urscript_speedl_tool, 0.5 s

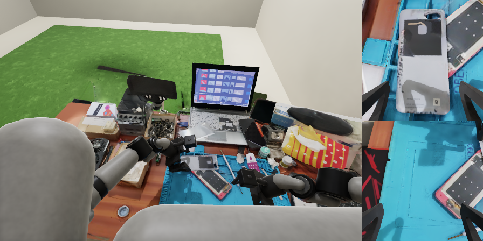R 187 571 209, -66 75 1, 2 1 100, 88. L 35 639 379, 67 74 2, 2 0 -100, 84. Base. Camera 678, 1 73 68, 100 -2 0

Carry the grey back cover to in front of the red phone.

speedl(in_tool([0.000, 0.000, 0.001, 0.00, 0.00, 0.00]), a=5) # right
rq_move(1) # right
speedl(in_tool([-0.002, -0.002, 0.003, 0.01, 0.00, 0.00]), a=5) # left
rq_move(19) # left
set_base([0.000, 0.000, 0.000])
